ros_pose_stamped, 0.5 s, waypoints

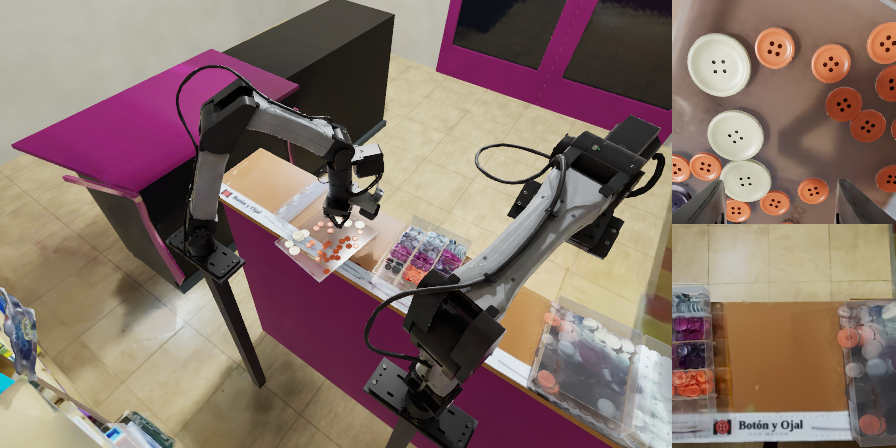R 277 -357 323, 49 0 -87, 0 -100 0, 98. L 279 80 49, 3 -3 -100, -94 -33 -2, 45. Camera -280 -312 827, 52 38 -76, 60 -80 0
right_pose: {position: {x: 0.2770, y: -0.3566, z: 0.3229}, orientation: {x: -0.968, y: 0.000, z: -0.251, w: 0.002}}
right_gripper: {position: 0.0982}
left_pose: {position: {x: 0.2792, y: 0.0801, z: 0.0487}, orientation: {x: 0.815, y: -0.580, z: 0.023, w: 0.003}}
left_gripper: {position: 0.0447}

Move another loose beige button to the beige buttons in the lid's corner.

right_pose: {position: {x: 0.2771, y: -0.3566, z: 0.3230}, orientation: {x: -0.968, y: 0.000, z: -0.251, w: 0.002}}
left_pose: {position: {x: 0.3049, y: 0.0749, z: 0.0433}, orientation: {x: 0.779, y: -0.626, z: 0.022, w: -0.003}}
left_gripper: {position: 0.0455}
